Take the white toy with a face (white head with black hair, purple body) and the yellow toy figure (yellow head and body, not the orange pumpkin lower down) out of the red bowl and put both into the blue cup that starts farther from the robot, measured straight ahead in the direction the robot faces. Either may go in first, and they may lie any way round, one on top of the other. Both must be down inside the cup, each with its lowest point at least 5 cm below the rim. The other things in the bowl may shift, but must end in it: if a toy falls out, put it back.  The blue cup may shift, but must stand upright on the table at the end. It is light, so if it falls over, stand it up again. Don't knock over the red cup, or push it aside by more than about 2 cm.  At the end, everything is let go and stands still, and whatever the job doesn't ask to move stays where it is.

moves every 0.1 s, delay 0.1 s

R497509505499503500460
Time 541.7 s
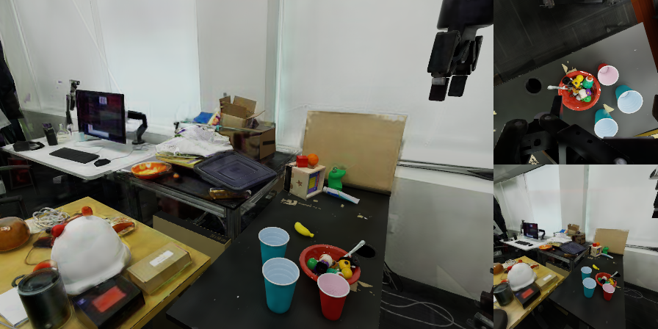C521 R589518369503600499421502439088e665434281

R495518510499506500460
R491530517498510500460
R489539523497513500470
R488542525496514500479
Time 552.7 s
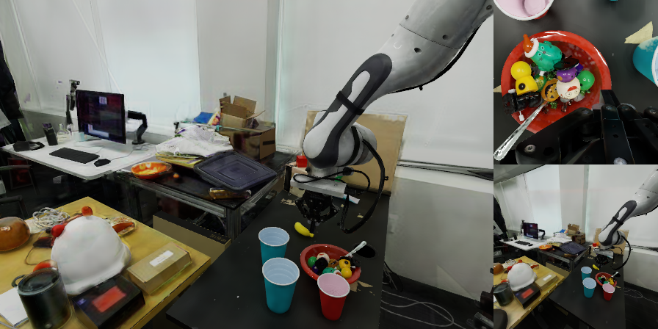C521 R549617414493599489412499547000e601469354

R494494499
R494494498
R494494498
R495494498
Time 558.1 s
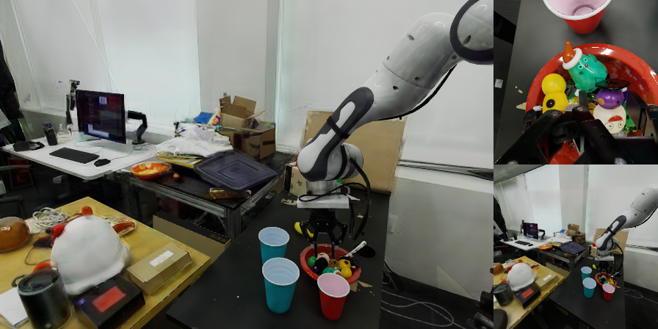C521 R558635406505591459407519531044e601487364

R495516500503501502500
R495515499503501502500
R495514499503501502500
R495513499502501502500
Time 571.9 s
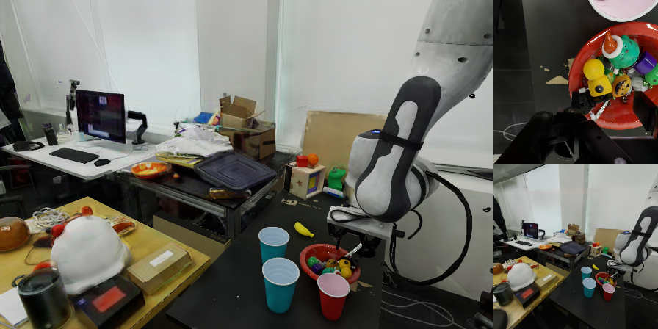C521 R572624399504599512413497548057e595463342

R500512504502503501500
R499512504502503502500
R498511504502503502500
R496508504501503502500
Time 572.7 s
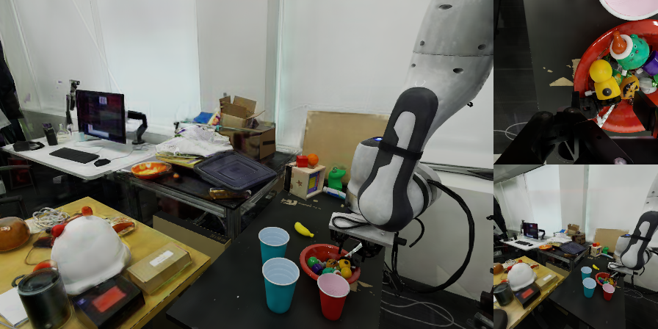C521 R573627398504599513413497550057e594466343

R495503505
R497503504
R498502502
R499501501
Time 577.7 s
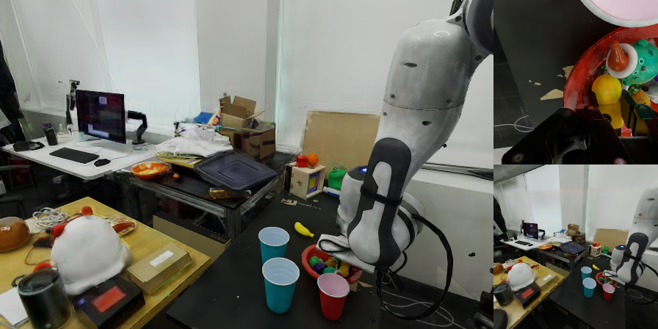C521 R572641402510597522419495558027e582481339

R492452497497500501490
R484436500494500501490
R479425501491500502490
R471434504490500502490
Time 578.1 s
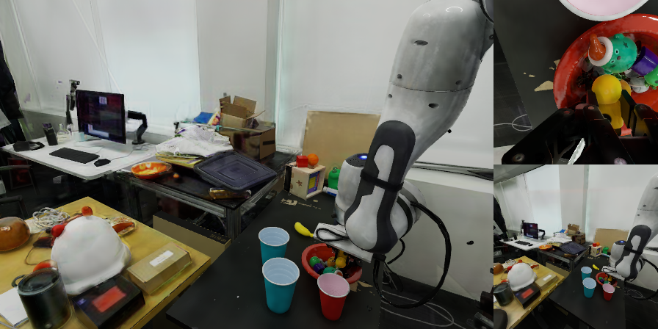C521 R568632403508597522419494558027e584475337

R466447505490500502490
R463463507491499502490
R472478507493499500490
R470490511494499500490
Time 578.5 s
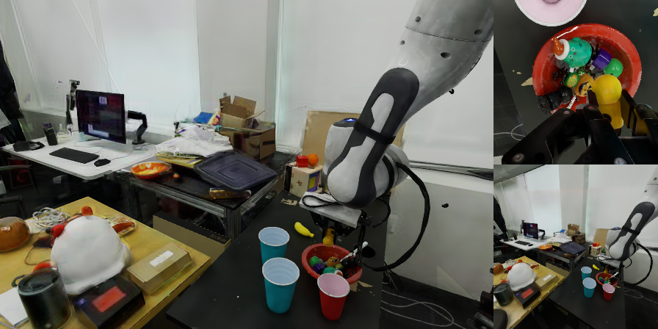C521 R558617405504599514419495559027e589464334

R467496515494499500490
R459499519494499500490
R466501517495500500490
R464504519495500500490
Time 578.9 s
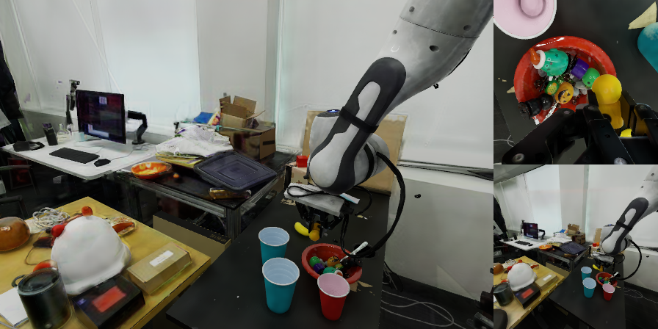C521 R547614408502600510419496558027e589466336

R462506519495500500490
R457507520494500500490
R464506518495501500490
R466505518495501500490
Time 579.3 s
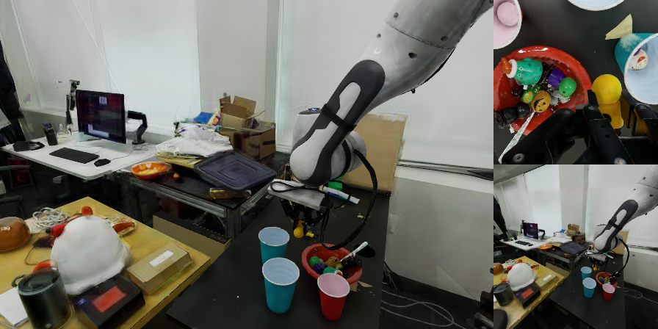C521 R536615412501600506418497557027e587471339

R470505516496502500490
R472504515496502500490
R474503513496502500490
R478503511496502499490
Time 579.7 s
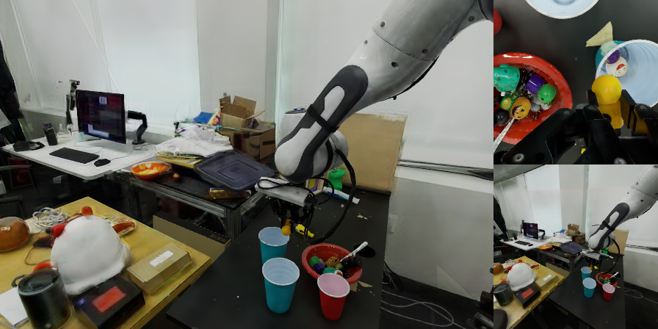C521 R529616416500600504418498557027e585476342

R482502509497502499490
R485501508497503499490
R487501507497503499490
R487500507497503499490
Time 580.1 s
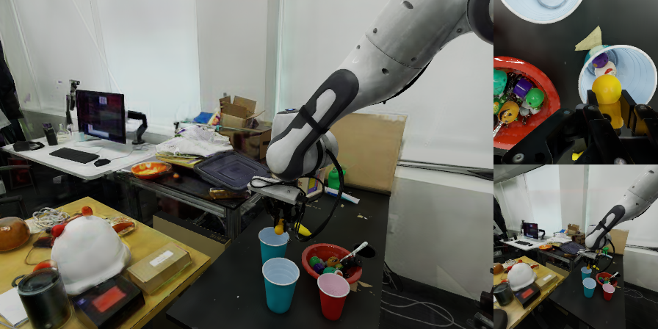C521 R525617417500600502418499557027e584480343

R487500507497502500490
R487499507497502500490
R491499505497502499490
R494499504498502499490
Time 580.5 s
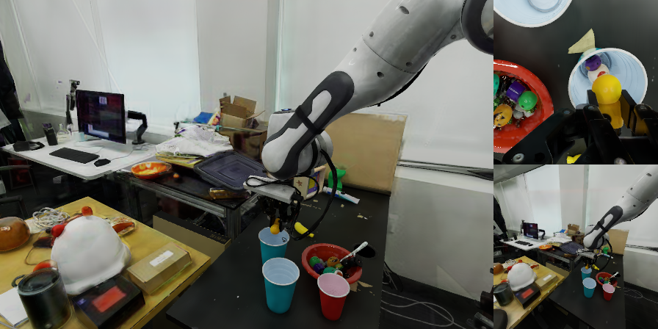C521 R522617418499600501418499557027e584482344

R496499503498503499490
R497499503498503499490
R497498502498503499490
R497498502498502499490
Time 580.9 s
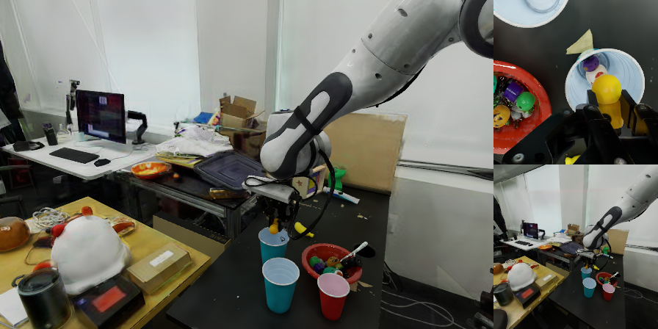C521 R522618419499600501418499557027e584483345

R497498502
R498499502
hold
hold
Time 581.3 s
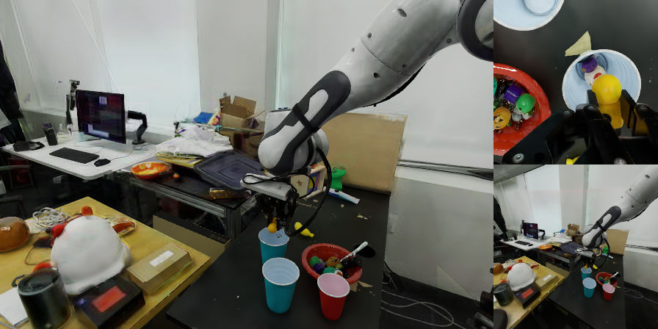C521 R521617419499600499419500558027e584484345

hold
hold
hold
hold
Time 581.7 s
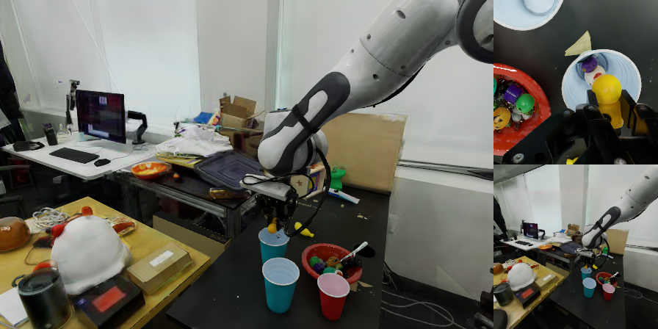C521 R521617419500600499419500558027e584484345

hold
R501508500
R501517500
R500528500
R499533502
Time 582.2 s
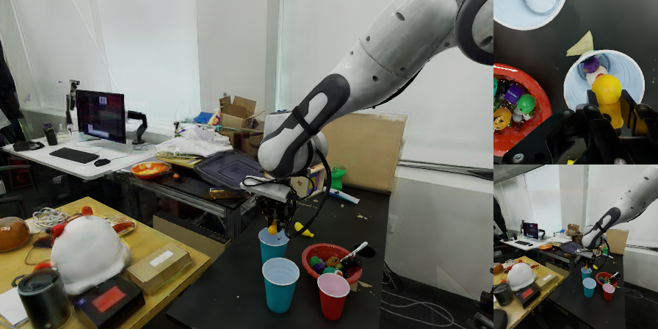C521 R522620418501600498419502558027e584486346

R498531504
R496527505
R495522506502501502490
R494517506502501502490
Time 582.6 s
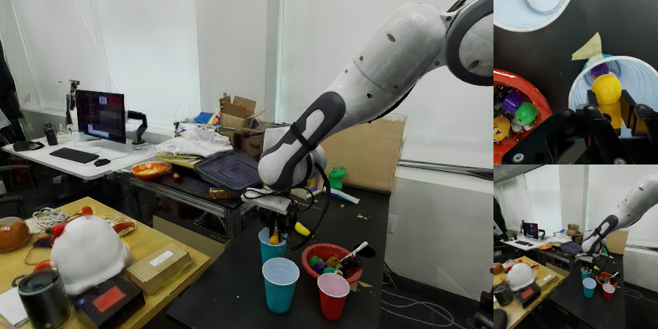C521 R523628418502600497419503558027e583491347

R494514506503500502490
R494510506503500502490
R494510505502500502490
R495510505502500502490
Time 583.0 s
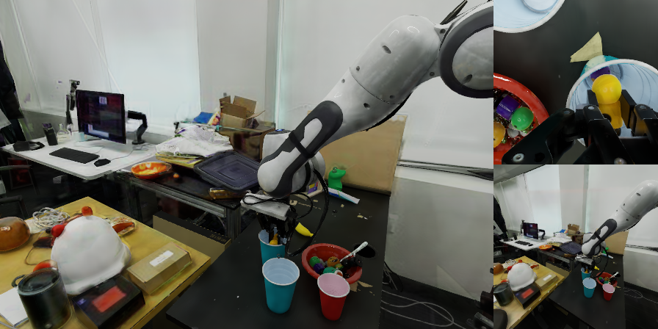C521 R522632418502600498419503558027e582495348

R495510505502500503490
R496509504502500503490
R496508504502500503490
R496506504502500502490
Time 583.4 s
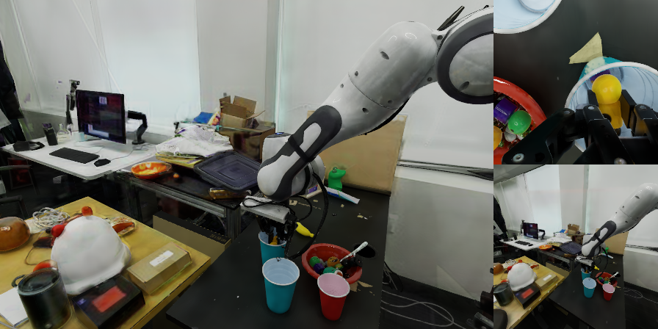C521 R522634418502600498419503558027e582496348

R495504504502500502490
R495503504502500502490
R496502504502500502490
R496502504502500502514
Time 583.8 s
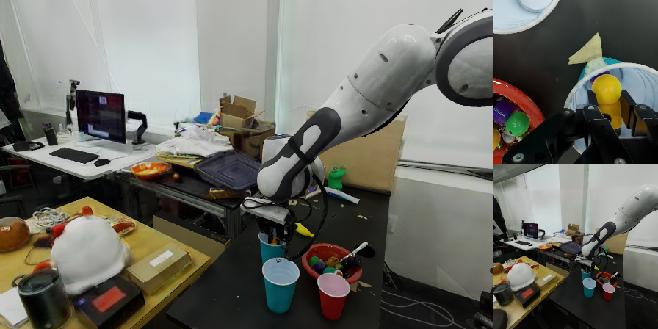C521 R522635418502600498419503558027e582497349

R496502504502500502513
R497502503502500502513
R498502502501500501506
hold
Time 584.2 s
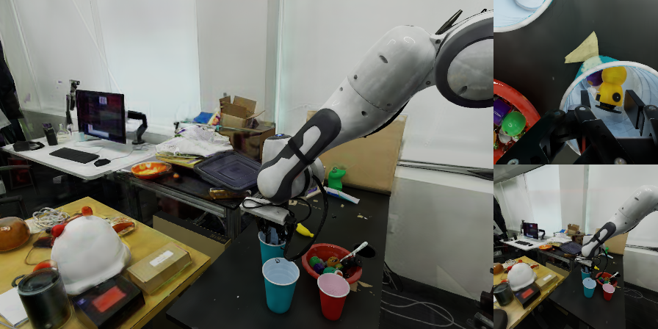C521 R521635419501600499419501558040e582497349

hold
hold
hold
hold
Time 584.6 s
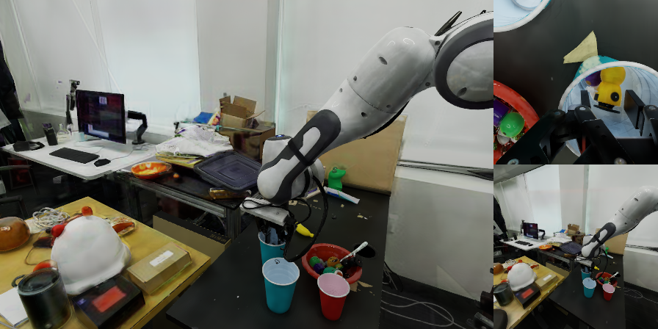C521 R521635419501600499419501558040e582498349

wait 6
R500489499
R500479499
R500459499
R502441498
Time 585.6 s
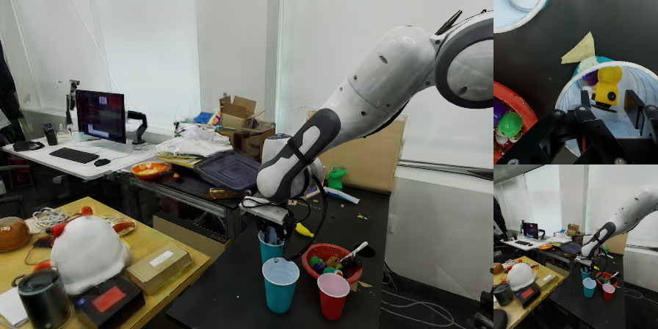C521 R520634420500600500419500558040e582496348

R506430495499500499540
R511427491498500498540
R515439488498500497540
R518452486498500496537
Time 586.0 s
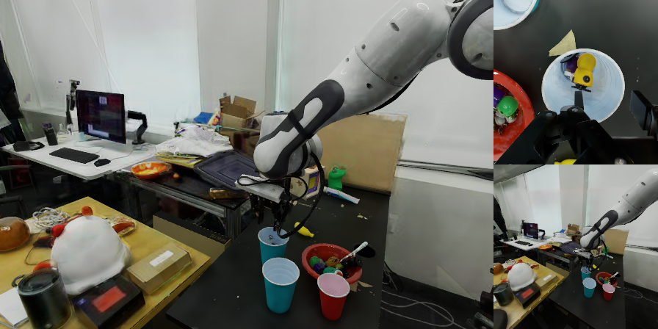C521 R516615423496600501419496559060e584487346

R520471486498499496528
R520485487498499495520
R519493488498499495511
R518495490499499495500
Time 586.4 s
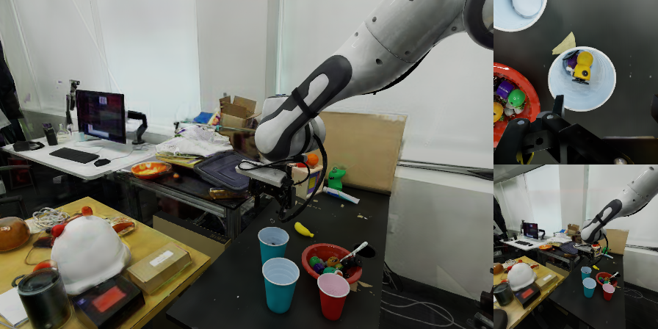C521 R517609422497600501419497559088e585480345

R516494491499499496500
R515493492499499496500
R512493493499500497500
R508493495
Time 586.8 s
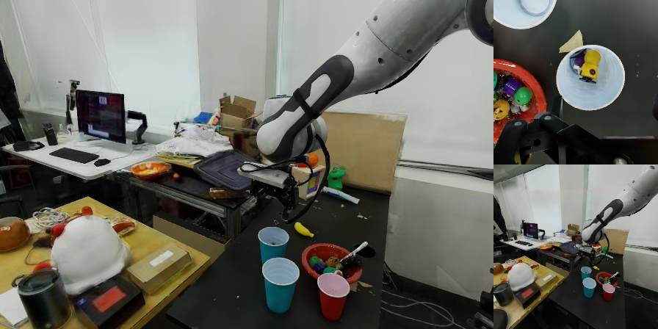C521 R519609420499600500419499558088e585479344

R505496496
R502498498
hold
R499502501
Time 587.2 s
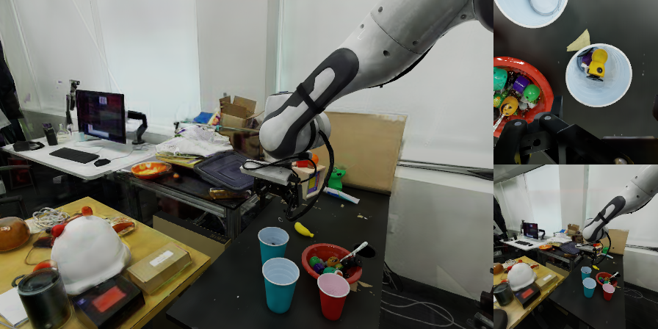C521 R521607419500600499418501558088e586477343

R498502502
R498502502
R498502502
R498502502
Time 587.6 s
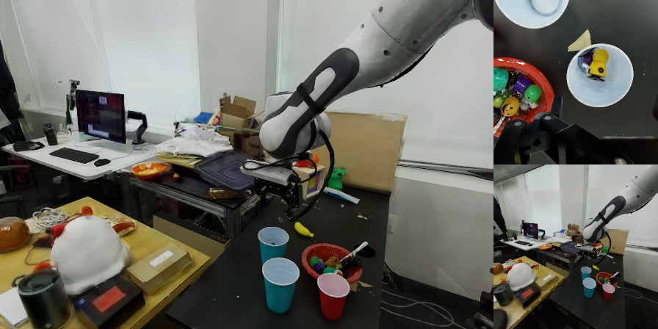C521 R521607419500600499419501559088e586477343

R498502502
R498502502
R498502502
R498502502
R498502502
R498502502
R498502502
R498501502
R497501502
R498500502
R498500502
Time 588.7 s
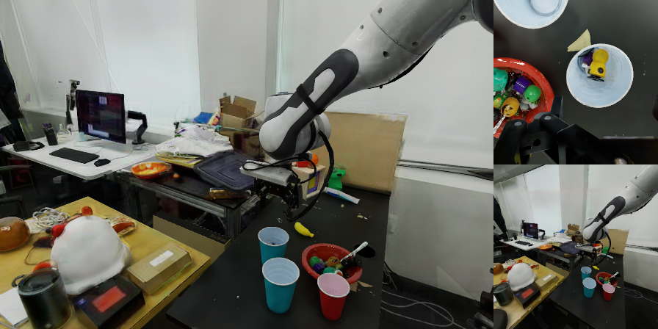C521 R521607419500600499419501559088e586477343

hold
hold
hold
hold
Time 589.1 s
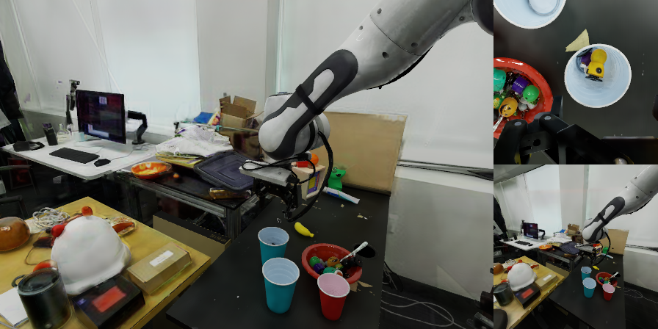C521 R521607419500600500419500559088e586477343

done
